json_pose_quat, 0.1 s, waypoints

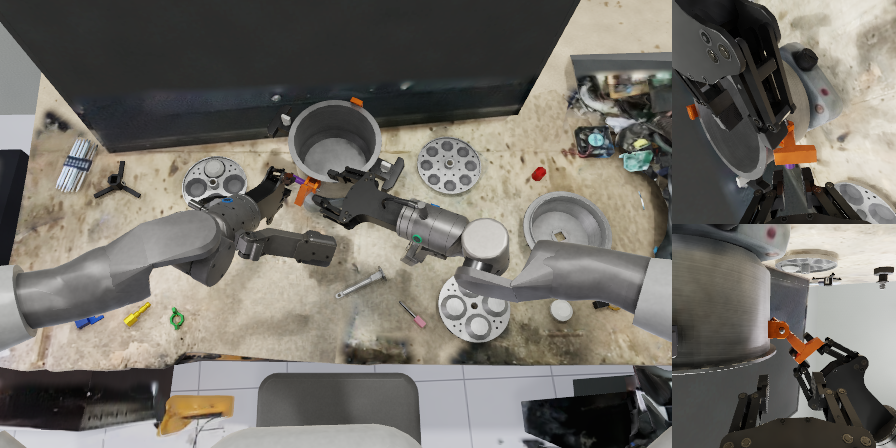R 450 13 172, 48 81 -34, -87 49 -6, 41. L 467 80 148, 62 -33 -71, -62 34 -71, 18. Camera 146 0 849, 34 0 -94, 0 -100 0
{"right": {"position": [0.450, 0.013, 0.172], "rotation": [0.510, -0.425, 0.698, 0.268], "gripper": 0.041}, "left": {"position": [0.467, 0.080, 0.148], "rotation": [0.198, -0.471, 0.795, -0.328], "gripper": 0.018}}

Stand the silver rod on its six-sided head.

{"right": {"position": [0.437, -0.011, 0.192], "rotation": [0.512, -0.424, 0.697, 0.268]}, "left": {"position": [0.468, 0.080, 0.148], "rotation": [0.199, -0.475, 0.792, -0.327], "gripper": 0.017}}
